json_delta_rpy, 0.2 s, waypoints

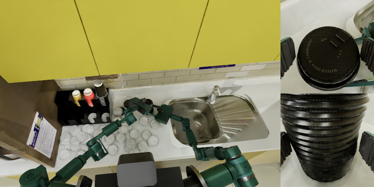R 586 -144 51, 55 79 -26, 82 -57 0, 77. L 602 -106 149, 57 -53 -63, -68 -73 0, 74. Camera -96 -13 1300, 57 -3 -82, -9 -100 -2

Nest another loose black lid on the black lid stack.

{"right": {"position": {"x": 0.1, "y": -0.2, "z": 0.1}, "rotation": {"roll": -0.1, "pitch": 0.0, "yaw": 0.0}, "grip": 0.93}, "left": {"position": {"x": -1.1, "y": -1.0, "z": -9.2}, "rotation": {"roll": 0.1, "pitch": 0.1, "yaw": -0.2}, "grip": 0.89}}
